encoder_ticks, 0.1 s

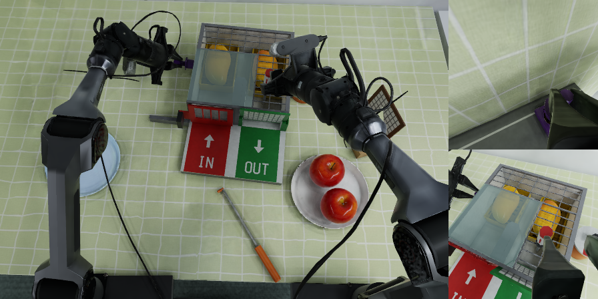R joints 22 96 -73 -1 22 6, 447 -110 193, 68 25 -69, 33 -94 -1, 40. L joints -7 144 -126 -35 56 -68, 580 152 39, 33 -49 -81, 90 -9 43, 14. Camera -6 0 850, 38 2 -92, 4 -100 0
2303,3138,1216,2033,2300,2119,40,1973,3681,609,1651,2680,1271,14

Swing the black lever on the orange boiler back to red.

2255,3137,1219,2049,2310,2104,40,1973,3681,609,1651,2680,1271,0
